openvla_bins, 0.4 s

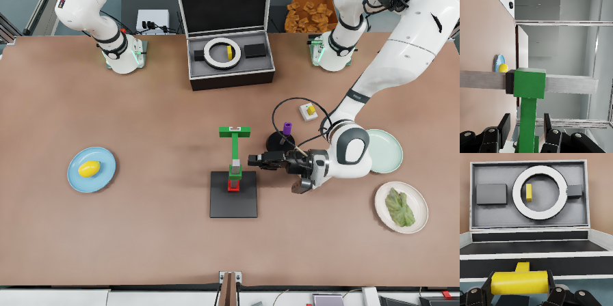R -27 -728 881, 4 51 86, -100 10 -1, 62. L 69 24 719, -100 -5 5, -3 -33 -94, 45. Camera 943, -1 -33 -94

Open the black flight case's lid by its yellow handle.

128 128 128 128 128 129 61 128 128 128 128 128 128 129
